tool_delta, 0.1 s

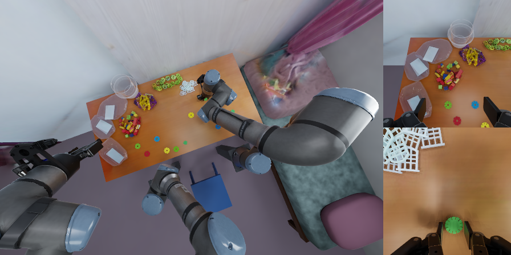R 97 873 304, 0 100 0, 94 0 35, 37. L -401 469 -21, -18 88 44, 93 1 35, 88. Camera 890, -1 100 10, 100 1 0

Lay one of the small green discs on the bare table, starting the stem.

R500500505500500500499 L500500500
